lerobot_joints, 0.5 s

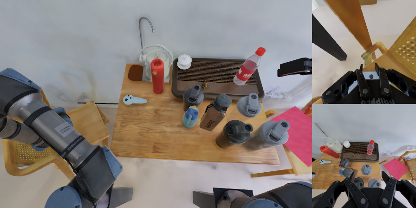R joints -71 -53 -112 -78 81 15, 370 -355 422, 47 0 -88, 3 -100 2, 87. L joints -36 -156 -107 -33 120 226, 246 646 -297, -64 -1 -77, -1 100 -1, 45. Camera 81 -1 769, 46 6 -88, 5 -100 -4
{"right_j1.pos": -70.8, "right_j2.pos": -52.9, "right_j3.pos": -112.1, "right_j4.pos": -78.2, "right_j5.pos": 81.3, "right_j6.pos": 15.0, "right_grip.pos": 100, "left_j1.pos": -35.9, "left_j2.pos": -156.1, "left_j3.pos": -106.6, "left_j4.pos": -33.4, "left_j5.pos": 120.3, "left_j6.pos": 226.1, "left_grip.pos": 51}

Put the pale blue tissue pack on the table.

{"right_j1.pos": -70.8, "right_j2.pos": -52.9, "right_j3.pos": -112.1, "right_j4.pos": -78.2, "right_j5.pos": 81.3, "right_j6.pos": 15.0, "right_grip.pos": 100, "left_j1.pos": -36.6, "left_j2.pos": -154.4, "left_j3.pos": -107.2, "left_j4.pos": -28.9, "left_j5.pos": 114.6, "left_j6.pos": 228.0, "left_grip.pos": 51}
